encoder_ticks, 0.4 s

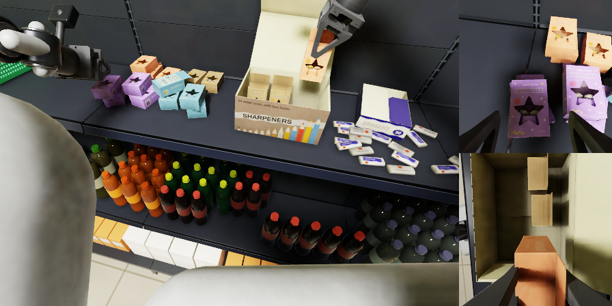R joints -93 41 -67 -78 34 43 -74, 564 -139 184, 8 35 -93, 95 -30 -3, 28. L joints -44 76 -32 -99 83 33 3, 616 388 117, 81 -8 -59, -10 -99 -1, 63. Torso joints 702. Base. Camera 67 58 386, 69 -1 -73, -1 -100 0
989,2516,1284,1165,2433,2541,1207,28,1542,2909,1686,921,2987,2423,2079,63,702,0,0,2048

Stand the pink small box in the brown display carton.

988,2521,1281,1159,2430,2537,1212,25,1548,2904,1686,927,2983,2418,2079,64,702,0,0,2048
